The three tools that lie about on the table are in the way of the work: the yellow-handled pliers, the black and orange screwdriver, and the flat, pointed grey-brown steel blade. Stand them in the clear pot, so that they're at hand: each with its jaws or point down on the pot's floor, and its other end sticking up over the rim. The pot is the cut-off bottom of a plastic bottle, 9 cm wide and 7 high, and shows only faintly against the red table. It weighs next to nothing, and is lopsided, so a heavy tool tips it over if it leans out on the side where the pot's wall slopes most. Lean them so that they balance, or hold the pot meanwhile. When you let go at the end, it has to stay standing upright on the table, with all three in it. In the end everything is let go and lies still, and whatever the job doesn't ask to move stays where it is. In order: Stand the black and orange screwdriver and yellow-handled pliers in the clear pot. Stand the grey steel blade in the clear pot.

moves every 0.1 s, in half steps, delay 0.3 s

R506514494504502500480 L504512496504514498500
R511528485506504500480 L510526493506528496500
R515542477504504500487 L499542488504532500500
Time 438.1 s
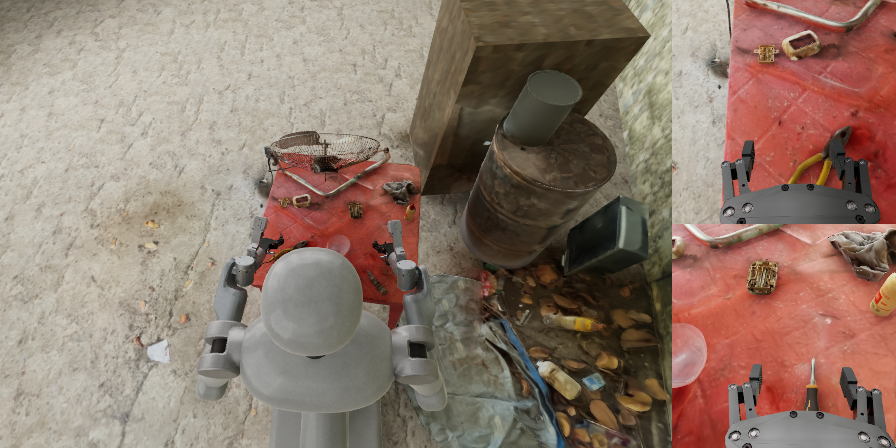C560 R545792402487561578599502515070e570780278 L435790406515559580598501481069e403780283

R517544477504504500500 L499542488504532498500
R519544477504504500500e517482453 L501542488504532498500
R517542477504504500500e515482459 L501542488506532498500
R515544477 L503546486506532498500
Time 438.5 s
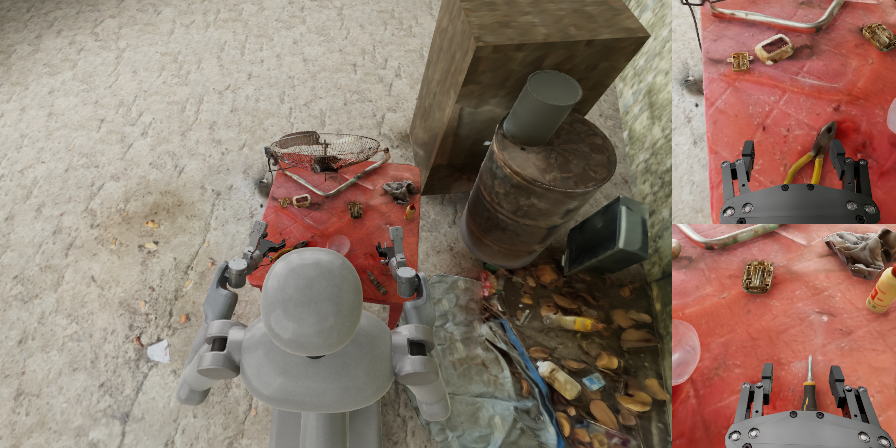C560 R547797400489556582599501513051e571778272 L438794405533553578592499461069e392774280

R514544475502502500500 L505550486504532498500
R511544483504502500500 L505550488504532498500
R509544487502502500500 L503544492506528498500
R503532492 L500532496504518500500
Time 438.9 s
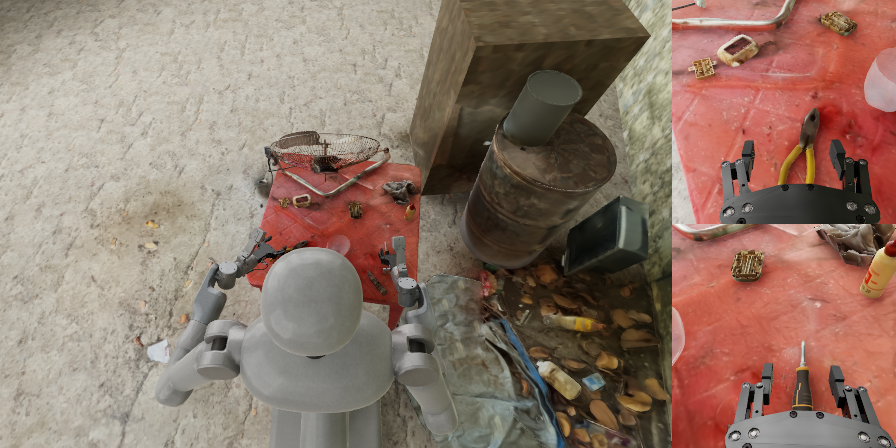C560 R550804396491553584599501510051e573775264 L440801402553548570580498440069e383768280

R502522494500502500500 L500526498502512500500
R500518496 L500522500502512498500
R500518496 L500522500500510498500
R500514496502500500500 L500518502502508500500
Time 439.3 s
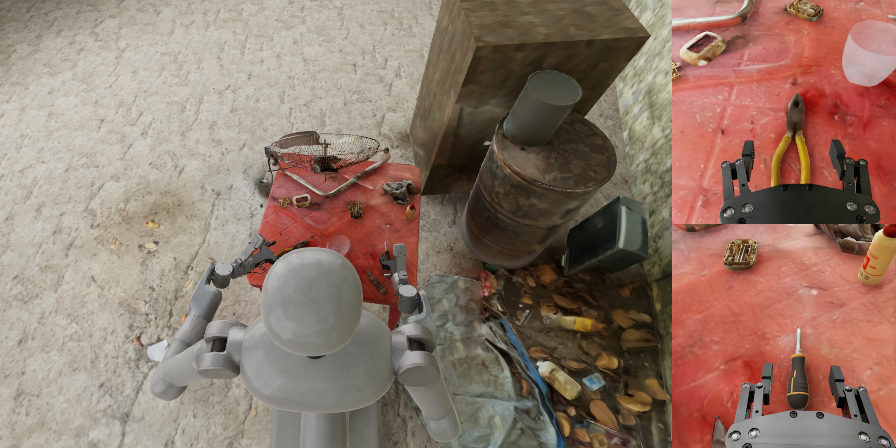C560 R552810395492551586600500509051e573774260 L442809400566545561568499427069e381766284

R500512496 L502514500502508500500
R500516496 L502516500502506500500
R500514498 L500516500502506500500
R500510498500502500500 L502514498500506498500
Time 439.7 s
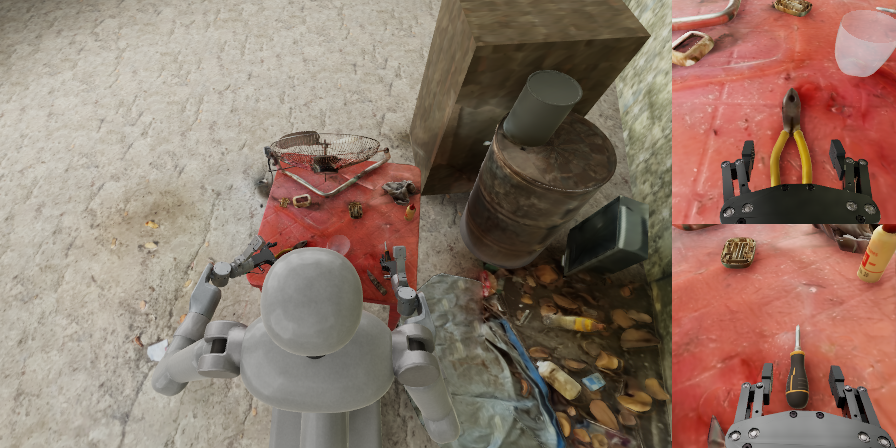C560 R552813394492550586600500509051e572774259 L442813400571543556562500422069e381766287

R500506498 L500506500
R500504498
R500504498
hold
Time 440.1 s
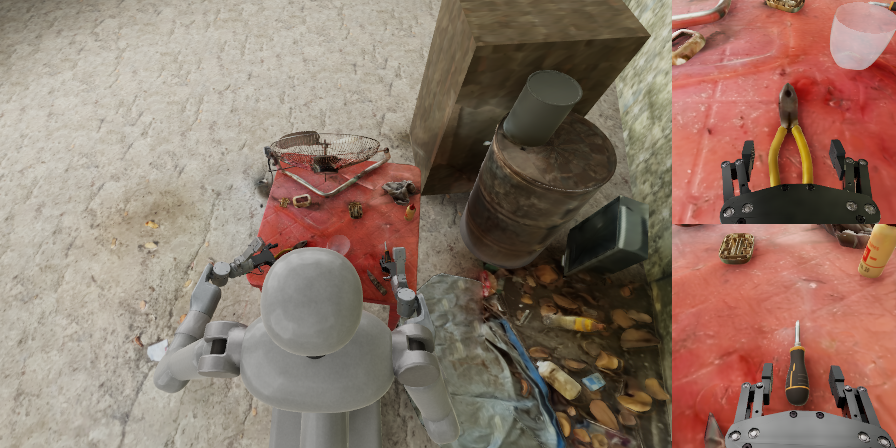C560 R552814394493550586600500508051e572774259 L442815400573542554560500420069e382767288

hold
hold
hold
hold
R498516500 L502516502
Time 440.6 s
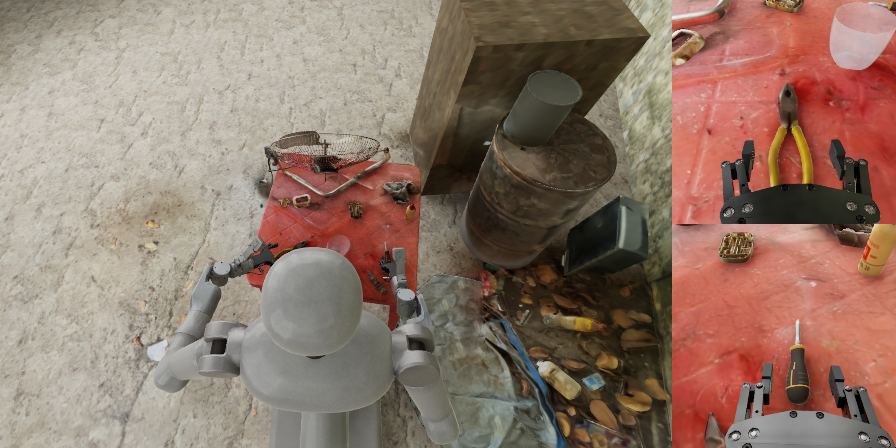C560 R552815394493550586600500508051e572774259 L442816400573542554560500420069e382767289

R498530502 L504528504500502500500
R498530502 L506528504
R498520504 L504522506
R498516504 L504518504
R498516504 L502516502500502500500
R500508504 L502508502
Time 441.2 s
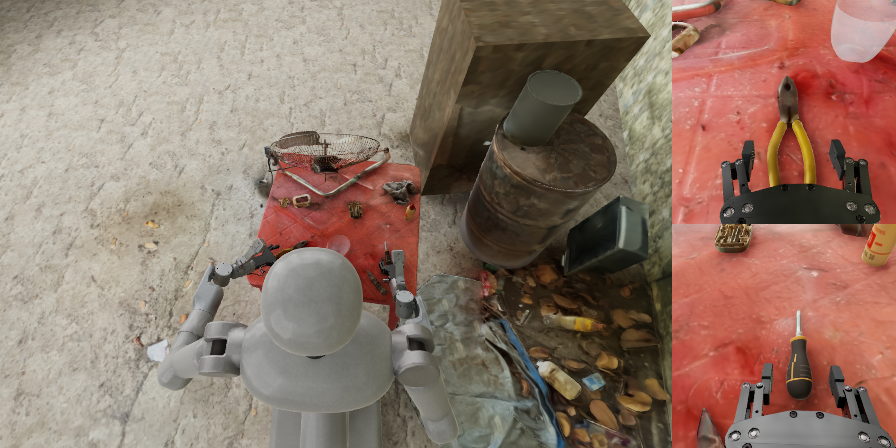C560 R552820394493550586600500508051e571774259 L443820401573542553559500419069e383768290

R500508504 L500508502
R498510506 L502512502
R498512506 L502516502
R498508504 L502512502
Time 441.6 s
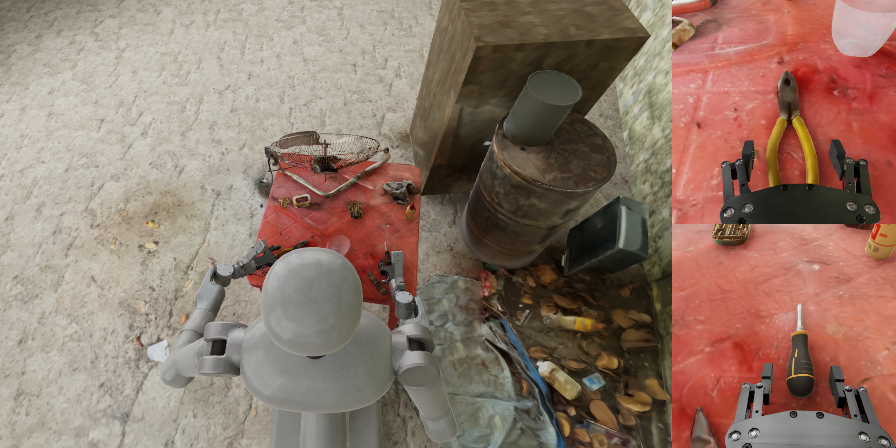C560 R552823394493550586600500508051e571775260 L443823401574542553558500419069e385770292

R500502502500500500460 L500506500500500500460
R498500502500500500460 L500500500500500500460
R498498502500500500462 L500502500500500502460
R500498502500500500476 L500502500500500502460
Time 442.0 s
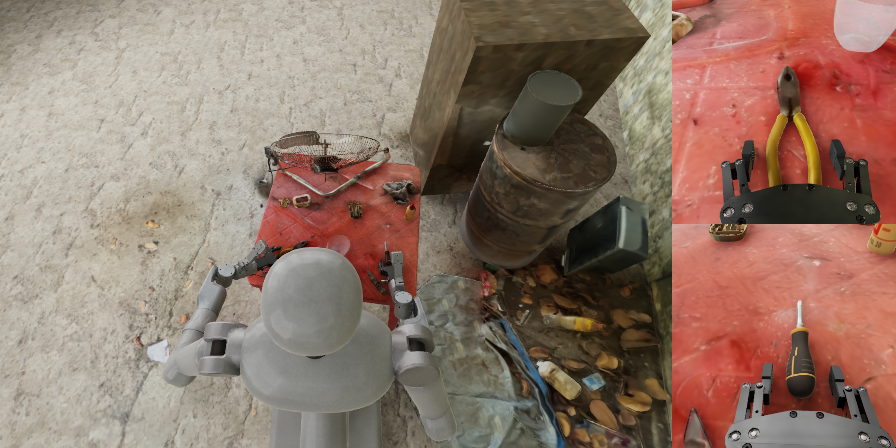C560 R552825395493550586600500507039e571775261 L443825401574542553558500419058e386770292

R500498502500500500476 L500502500500500500460
R500498502500500500476 L500502498500500500460
hold
hold
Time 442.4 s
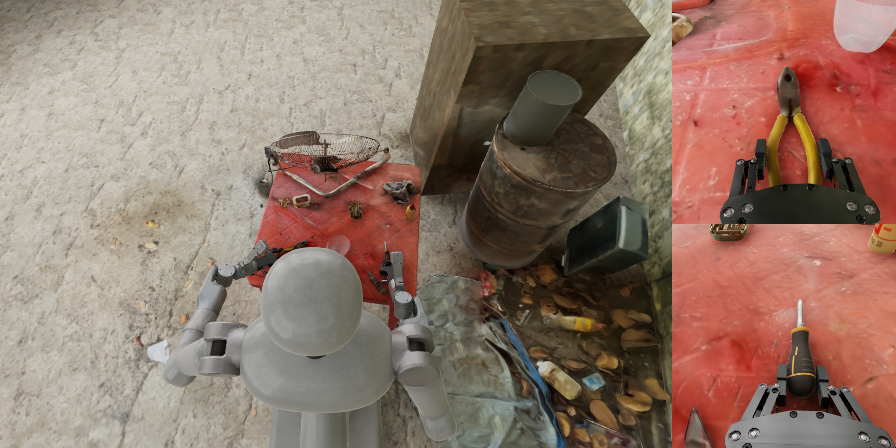C560 R552825395493550586600500507026e571775261 L444825402574542553558500418048e386770292

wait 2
R498468502502492496490 L500478498496502506490
R498438502501484490490 L502456498493502511490
R496432506503476484490 L510436503493504514490
R490442507503470482490 L518428505493504516490
R489458509503468480490 L532426506493506520490
R487466511503468480490 L540428505491508523490
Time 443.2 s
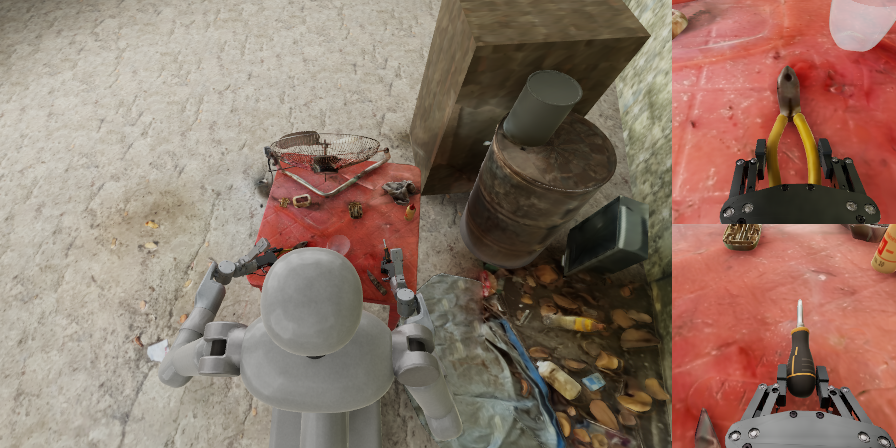C560 R551818395489551585599496516026e575773262 L444821400572549549557499418048e383768292

R490484507501482488490 L529448508499506512490
R490484507503482488490 L533450508499506512490
R482484505501474484490 L542452501491506519490
R489484509501480488490 L541446507497506512490
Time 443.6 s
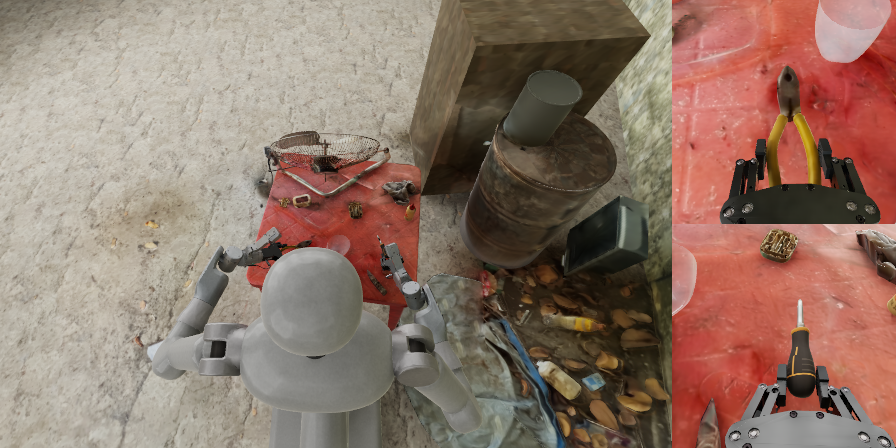C560 R548810397478552582592483535026e587768266 L450810400565563543554501416048e380764298

R489484509503480488490 L541446509497506512490
R484484507501472484490 L548448503491506519490
R492488507501480488490 L545448507497508512490
R493486511503482486490 L543446507497508512490
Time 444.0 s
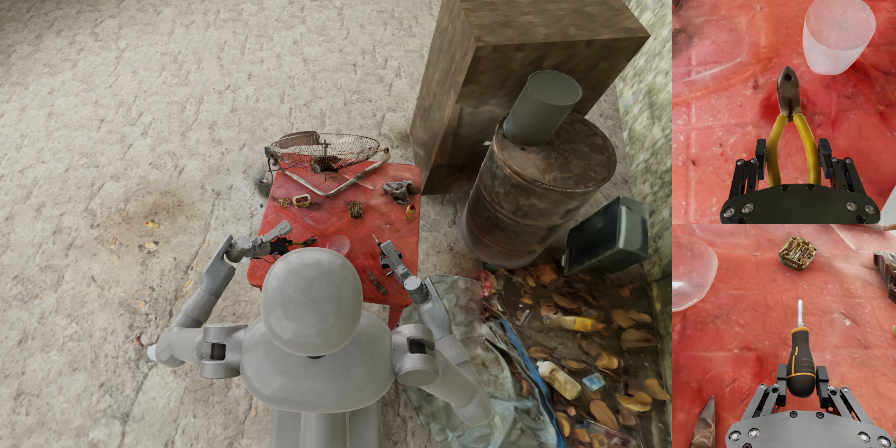C560 R546808398470554579584475548026e593765271 L456804399559572536552501414048e381763306

R484488507501474484490 L544446503491506521490
R493486509501480488490 L543448507497506512490
R495486508501480488490 L539448509497506512490
R488486507501476486490 L538456503491504519490
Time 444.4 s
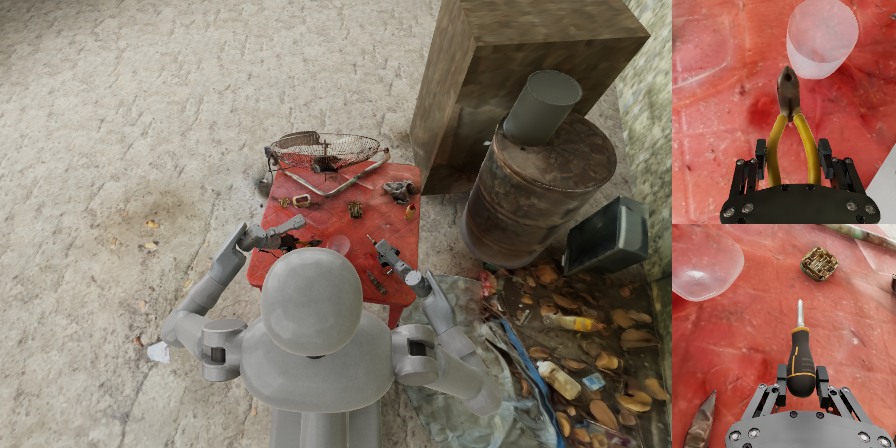C560 R542805398463557574572467562026e598761277 L464797398550582528548501412048e383759319

R493484511503480486490 L523452511494504524490e487316601
R493486509501482488490 L513452517494502526490e510322594
R490488507501482488490 L509456521496502526490e527348574
R493488509503484490490 L514460523501502520490e536388554
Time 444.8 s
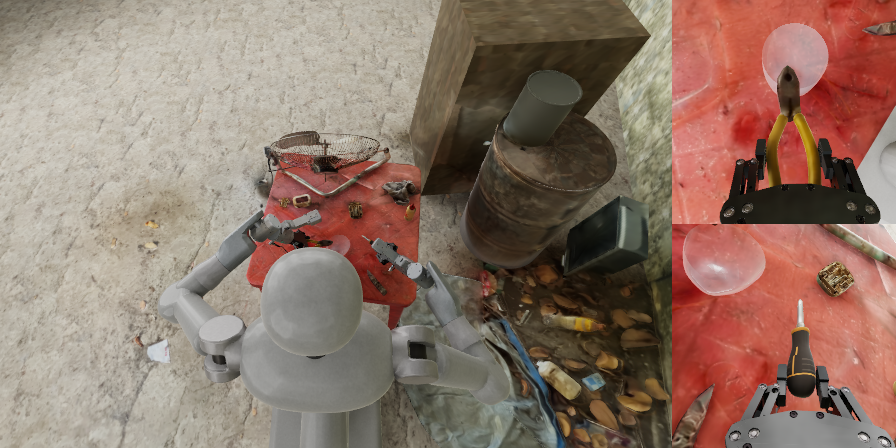C560 R540802400457560567558461572026e602757283 L474790396546586520543498410048e385744334

R494492506501488492490 L517468515501502512490
R498496504500492496490 L511480509501502508490
R498494504500492494490 L510492505498502506490
R496494504501488492490 L510500505497504508490e529458518
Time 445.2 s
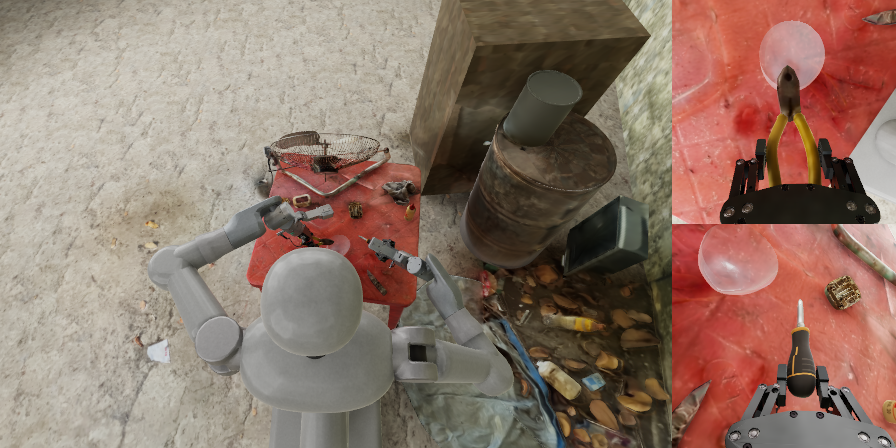C560 R538800401454563563546456578026e604754288 L477785398533593515542500409048e389720347

R494490506501486492490 L512502503495504510490e536456522
R494492506501486492490 L513500507497504510490
R494490506501488492490 L512502505497504508490
R498496504500494496490 L508500503
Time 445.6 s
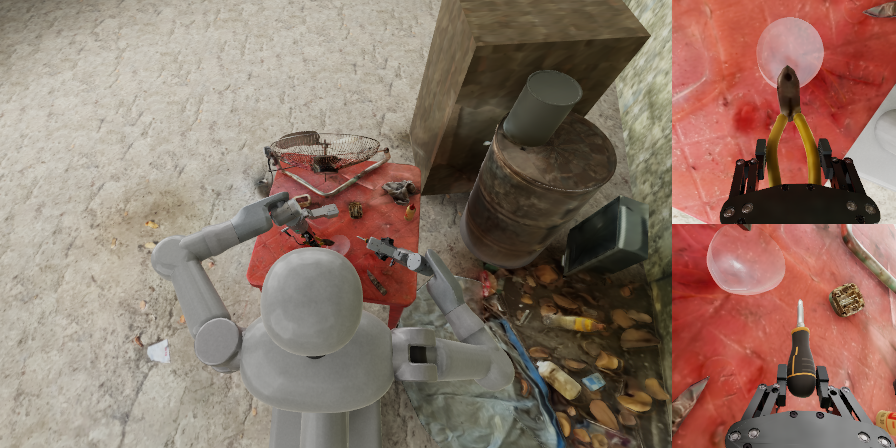C560 R537799401452565559538455581026e605753291 L478785398527595512540499409048e394713350

R502498502 L506494504e510478503
L502492502e504480502
L500490506
L502492504
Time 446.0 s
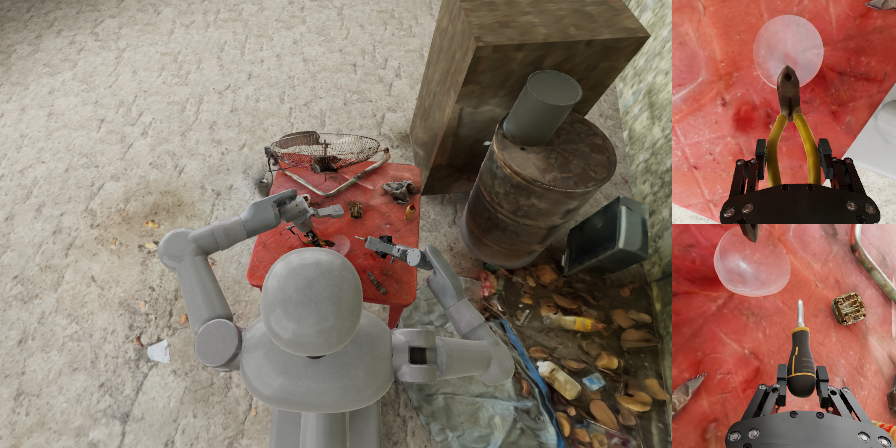C560 R536798402451567556531453583026e605752294 L480787398523597508539499408048e399710353

L504494502
L504496502
L502496500
hold
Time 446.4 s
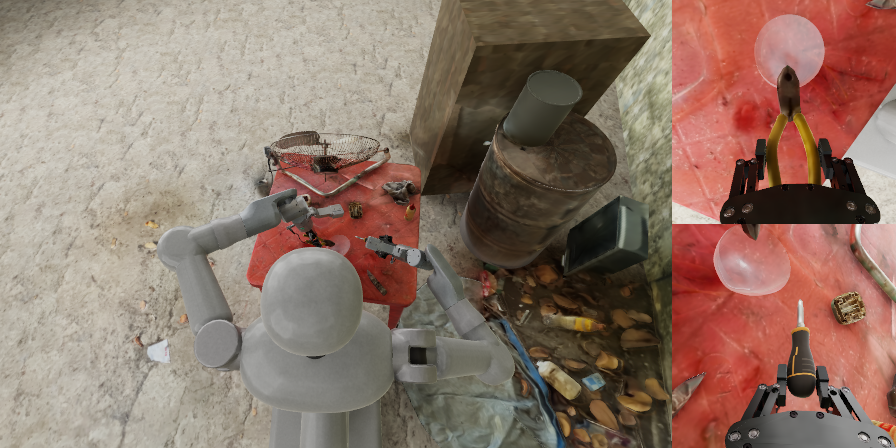C560 R536798402451567556530453583026e605752294 L480786399523597509539500408048e399708353

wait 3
R494492504501486490490 L506510504500500502490
R489484509503474482490 L511520507
R489474517505470480490 L514530505500500504490
R487474517503468480490 L510534505e529484510
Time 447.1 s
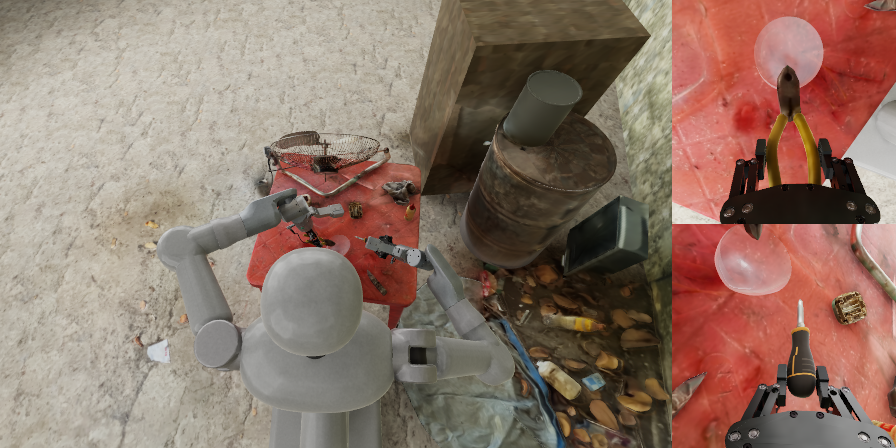C560 R535798401450569553525453585026e605751296 L480786399523597510539500408048e400708354

R485474515503468480490 L512536503e531478510
R485474517505470480490 L505532512
R483478515505470482490 L509532507
R481482515503468482490 L510534501
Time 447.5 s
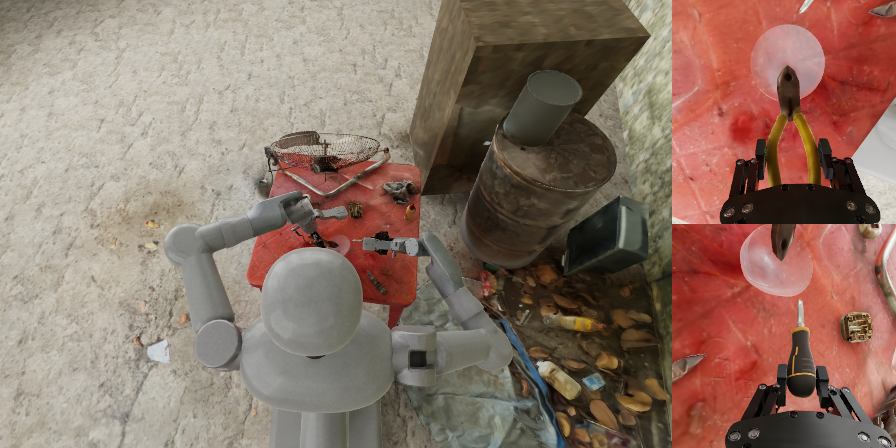C560 R533795403450575543501450587026e604750304 L484791400522597509539500408048e404708355

R479486513503468480490 L508532501e527486508
R479486513503470480490e488472555 L506528504e528480506
R485490509503482490490e498470536 L498514506
R489490511503484490490 L502512504
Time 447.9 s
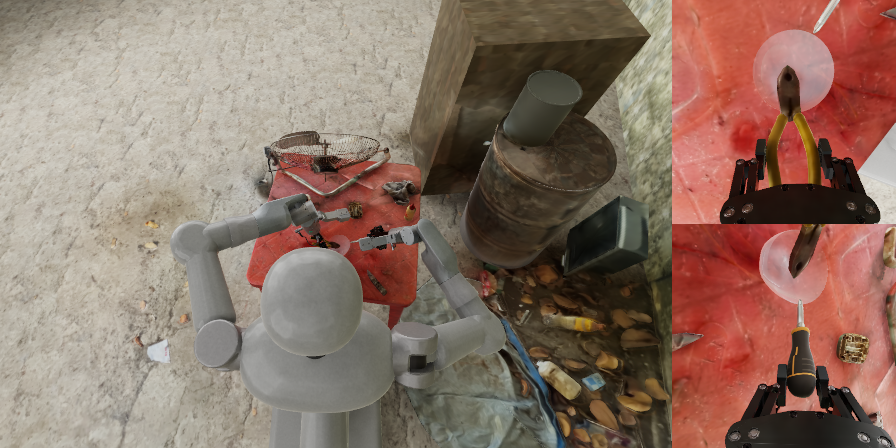C560 R530792405453582532470452582026e601747315 L486798401522597509539499408048e408707357

R488496507501480486490 L504516502
R482494507501480488490 L502518502e518488503
R484496507501482488490e494466534 L500512500e518480503
R484498507503482488490e496460534 L496502502
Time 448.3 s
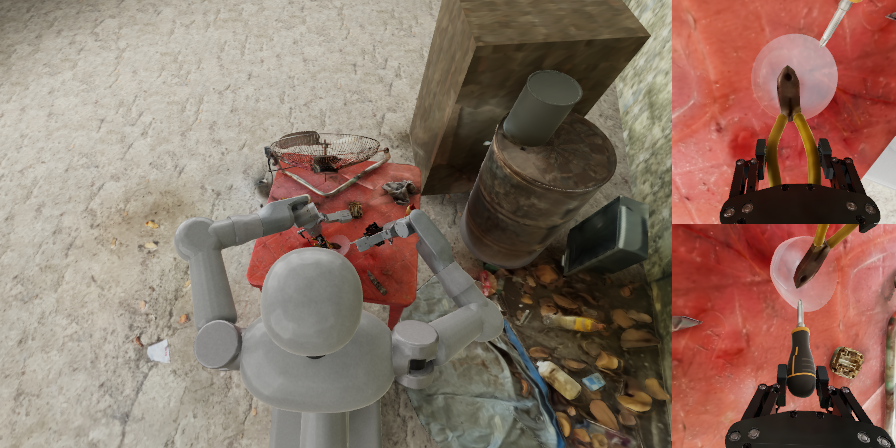C560 R527791405456586526456454577026e600744322 L487800402521597510539501408048e411705357

R491494511503482486490 L496500502
R491496509501486490490 L498500500
R492496505502494496490
Re504482504 Le508490499
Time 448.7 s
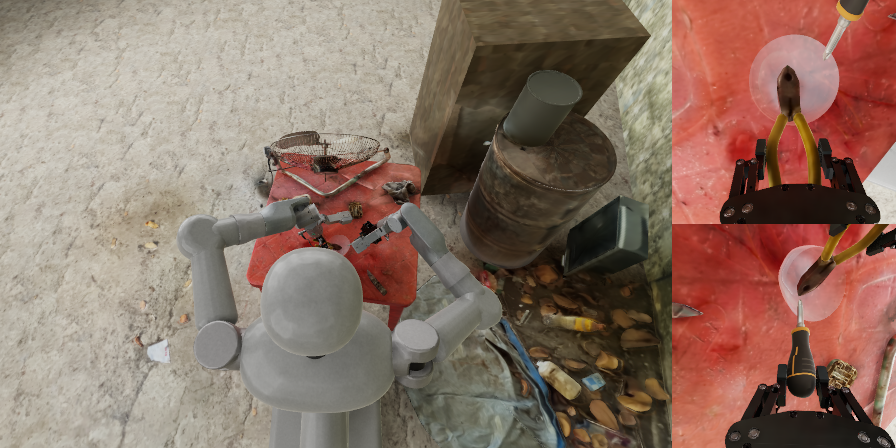C560 R524791406460589521442458570026e598739328 L487802402521597510539501408048e413704358

Re506484504 Le508490499
R502498502
hold
hold
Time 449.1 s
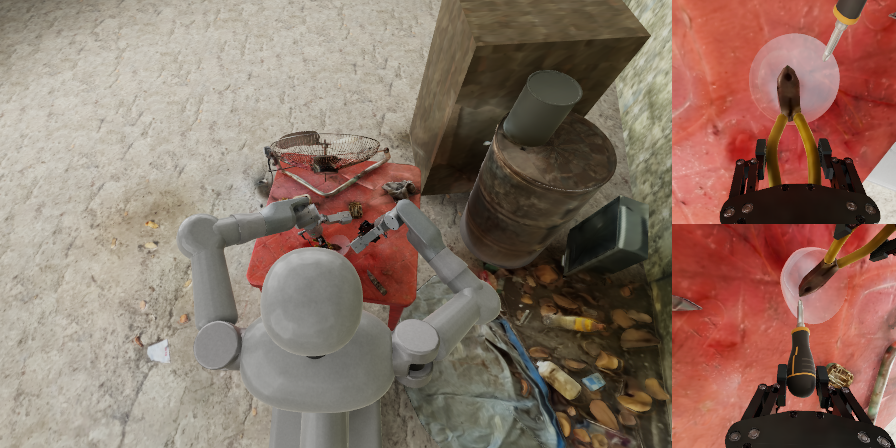C560 R523791407462591520438460567026e596737331 L487802402521597510539501408048e414703358

hold
hold
hold
hold
hold
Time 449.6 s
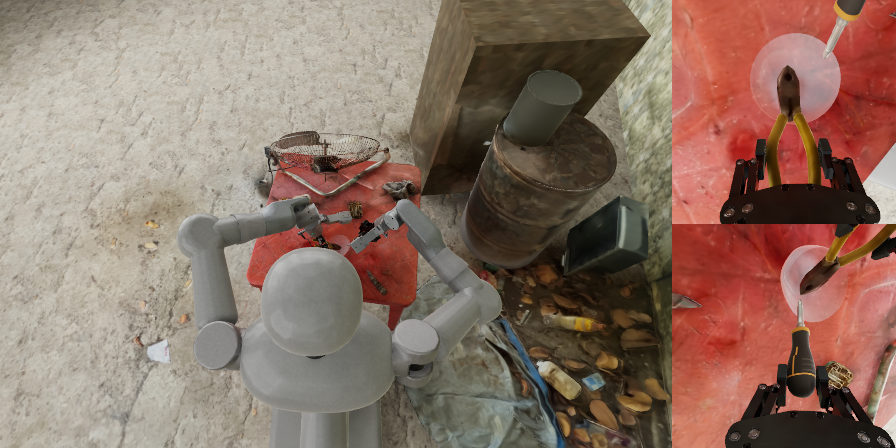C560 R523790407463591520438460567026e597737331 L487802402521597510539501408048e414702358

R488512501 L500502500
R478524499
R470536494
R469542492e491494513
R467544490e491492515 L500504500e510488499
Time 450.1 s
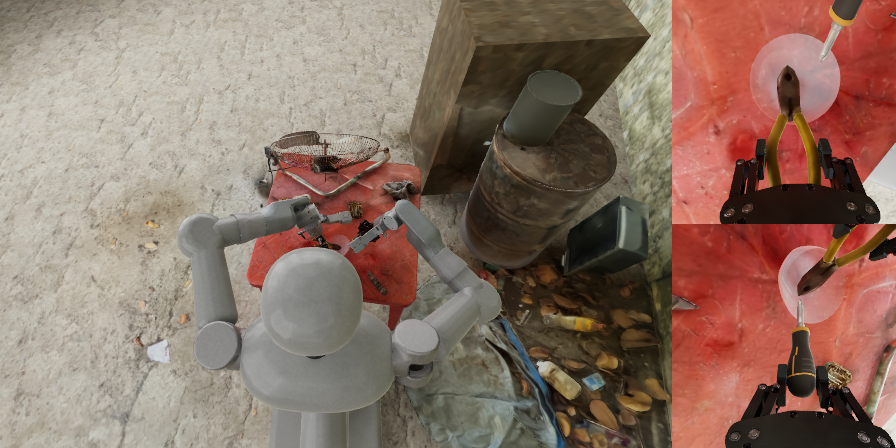C560 R521792407462590520438459567026e596737331 L487802402521597510539501408048e414702358

R478538493 Le512486501
R484526497 L496498504
R486524497 L500498502
R486522497
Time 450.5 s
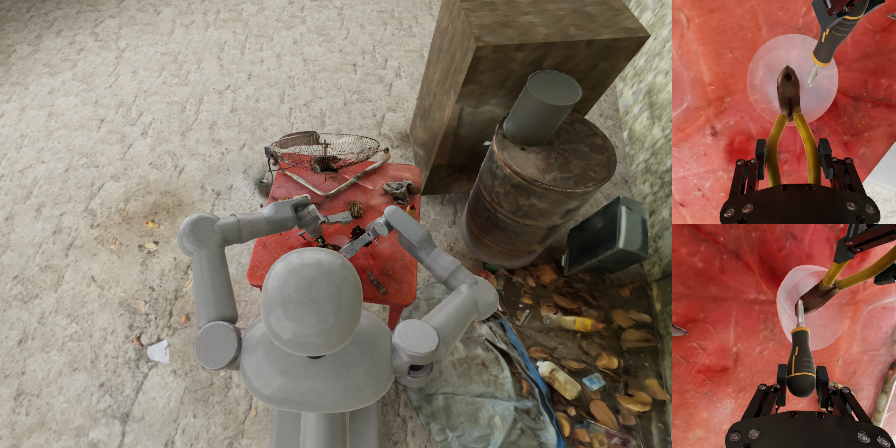C560 R515799405462590520438459567026e594737333 L487803402521597509539500408048e415701358

R488520495e495494508 L500502500
R492516497e497488508
R496510500
R494510500 Le510490499
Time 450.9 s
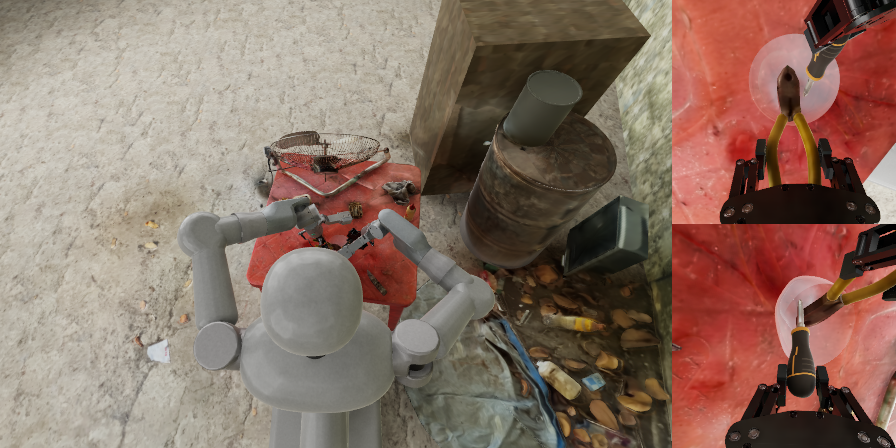C560 R512803405462590520438459567026e592739334 L487802402521597510539501408048e415701358

R492512501 Le510490499
R492516499
R494514498 L500502500
R498508498
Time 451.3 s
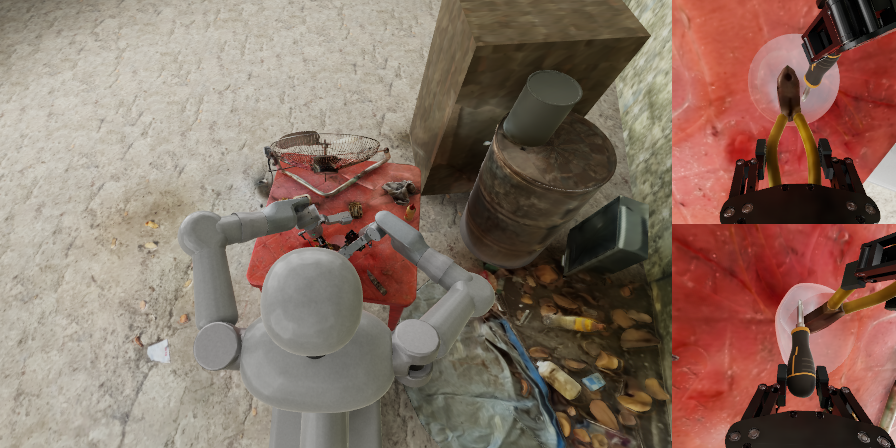C560 R510805404462590520438459567026e592738335 L487803402521597510539501408048e416700358

R502504500
hold
hold
hold
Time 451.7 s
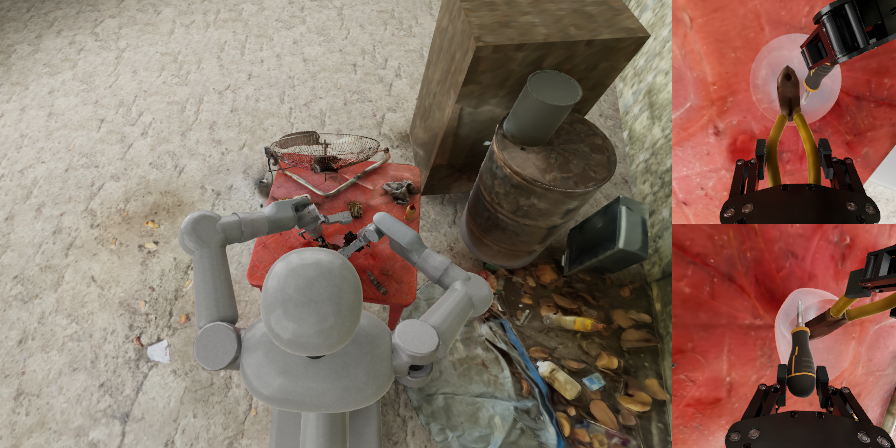C560 R509807404462590520438459567026e591739336 L487803402521597510539501408048e416699358

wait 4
L500500500500500500516
L500500500500500500516
L500500500500500500513
hold
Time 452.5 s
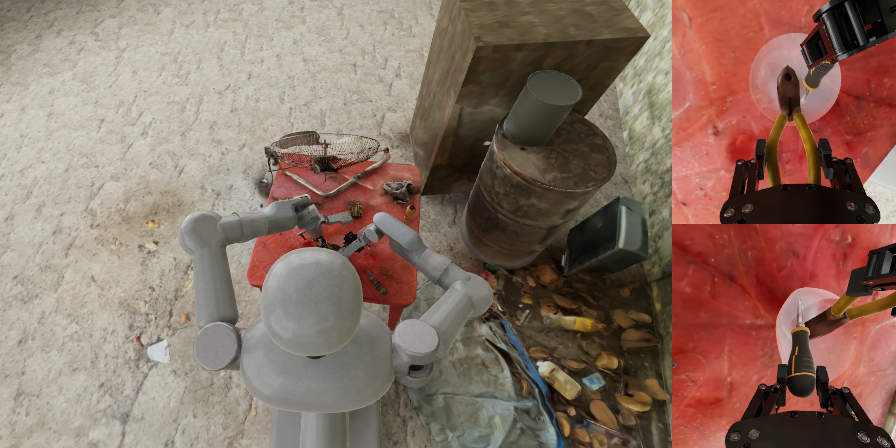C560 R509807404462591520438459567026e591739336 L487803402521597510539501408048e416699358

hold
hold
hold
R500500500500502498517
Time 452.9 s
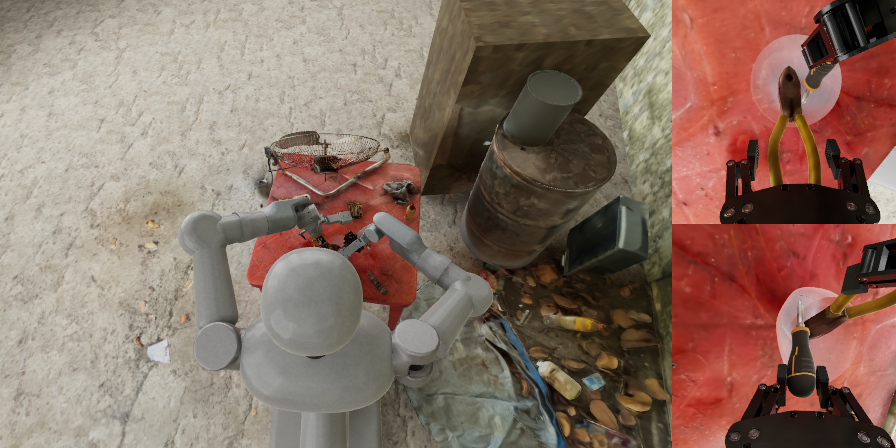C560 R509807404462591520438459567026e591739336 L487803402521597510539501408062e416699358

R500500500500502498517
R496500498500500500514
R498498500
hold
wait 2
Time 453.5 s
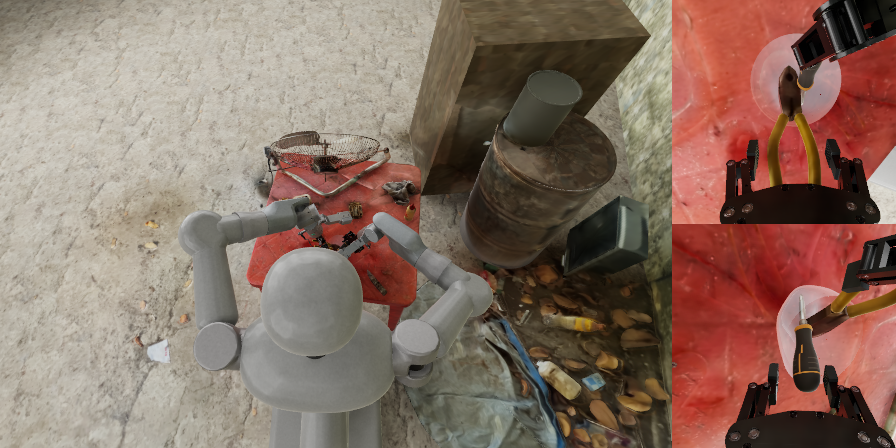C560 R509807404463591520438460567041e591739336 L487803402521597510539501408062e416699358

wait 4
R508476493498508506500 L498470500502498498507
R515450487495518514500 L498442500504494494507
R527458482495524518500 L488426505509492489505
R532480476495528520500 L480428503509490489500
R530502470493524518500 L464436500509490487500
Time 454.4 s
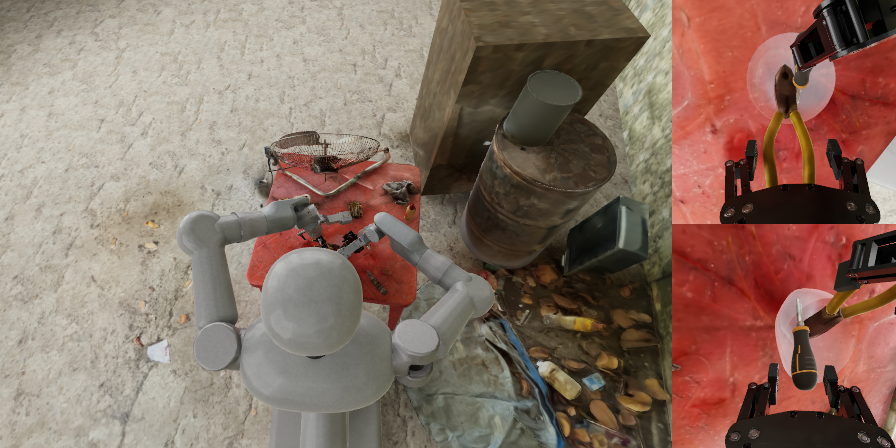C560 R510804403461590520442459570041e593738334 L487800401522597510540500408066e414698357

R528508472493520514500 L450444499511490485500
R524510474495520512500 L444452500509488487500
R522508476495520512500 L438466498509486485500
R522510474495518514500 L432478496511486483500
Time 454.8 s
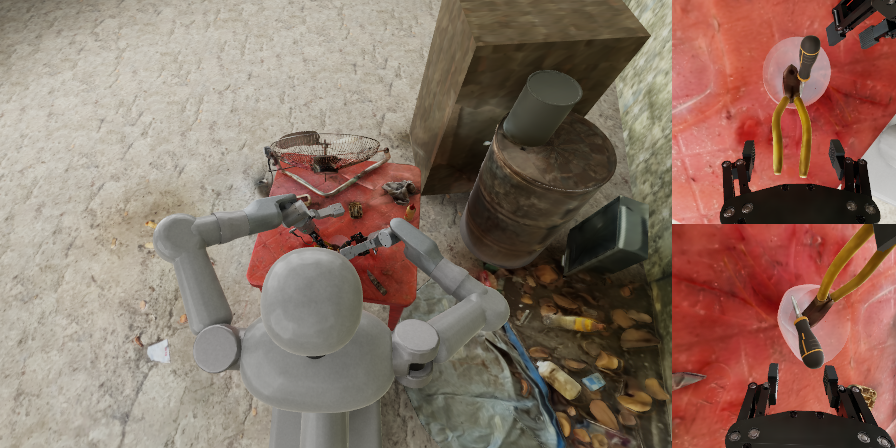C560 R515800398452584525463455582041e602738324 L481785401530593518546502411069e400692350

R522510476495518514500 L424488495511484485500
R526512474493520514500 L427498495511484483500e411544428
R526510472495522514500 L427508495513482479500e415556421
R526510476495520512500 L437516492509484481500
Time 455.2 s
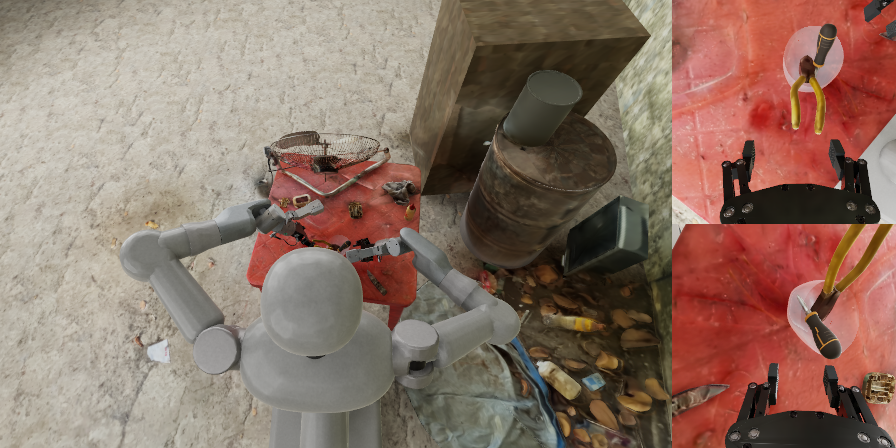C560 R518801394448580529478455586041e606737316 L470781400537589526554503416069e385693340

R524510474495518512500 L437522492509484483500
R526510474495522514500 L435524492511482481500
R522510474495518512500 L441526490509484483500
R526512470493520514500 L469514492503492492500
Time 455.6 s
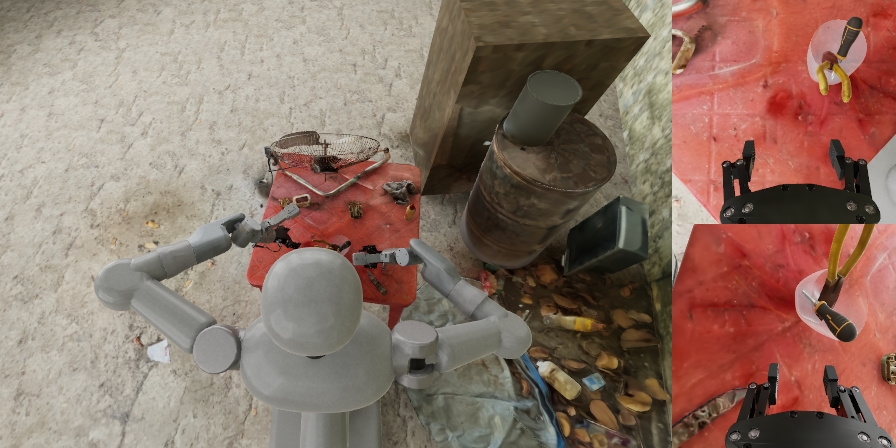C560 R523802389444575534496456590041e610735307 L456782399545581538563502422069e370701326

R530510466493526518500 L492504497
R536516462491528519500
R533516460491526519500 Le498510496
R535516460491526519500 Le498512496
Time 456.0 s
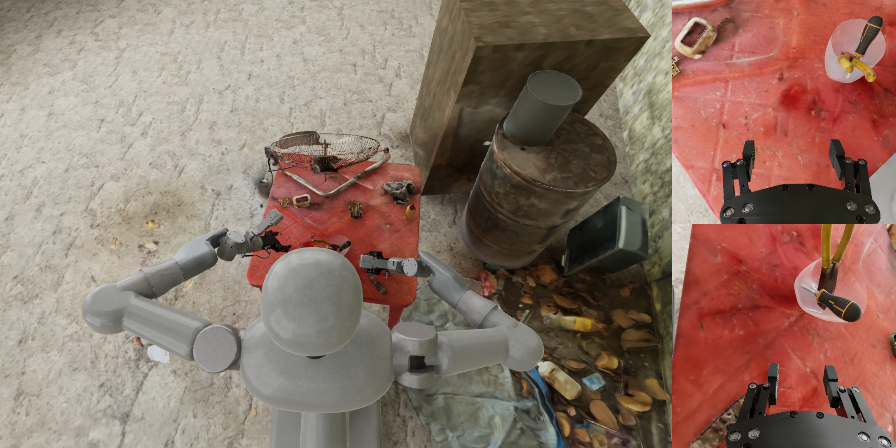C560 R527803384441570540515461591041e614731299 L448785398548575546569500428069e364707315

R535518458491528521500
R533518458491528521500
R533520456489528519500
R533518458489528519500
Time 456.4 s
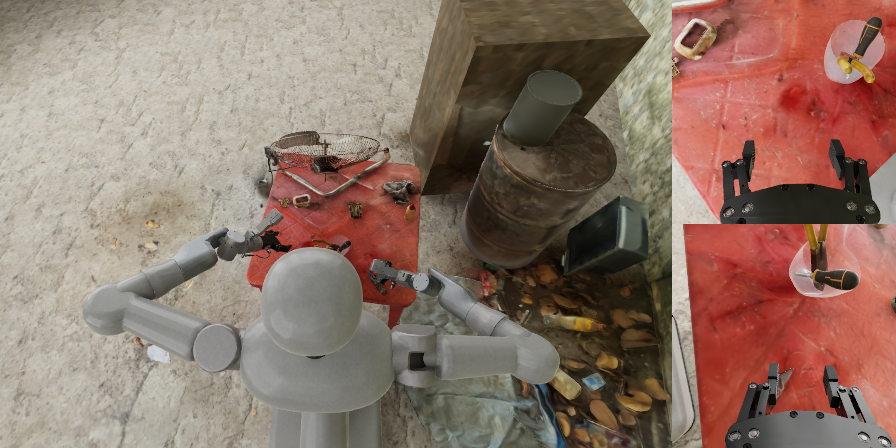C560 R533805377439562549539469587041e617724291 L448785398548574546569500428069e364708315

R533516458491526521500
R531518460491526519500
R530520466491524517500
R518514475495516512500
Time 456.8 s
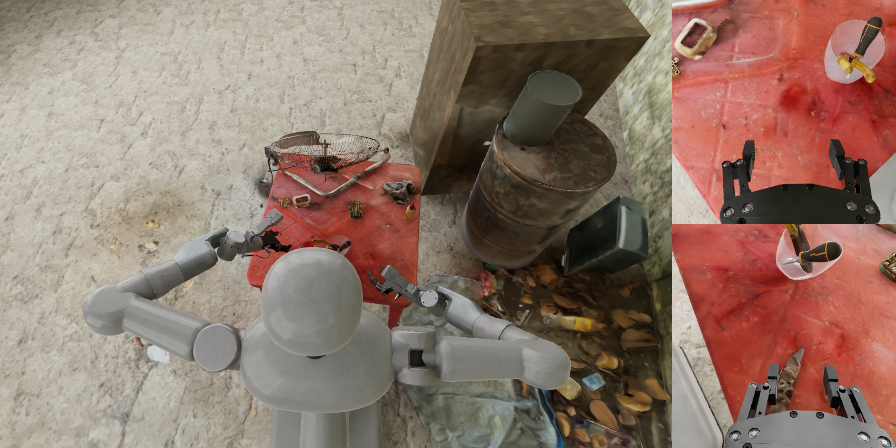C560 R539807370441556558560482578041e618717287 L448785398548574546569500428069e364708315

R513520485494512506500
R511524491496512506500
R508522495498510506500
R506522494496508504500
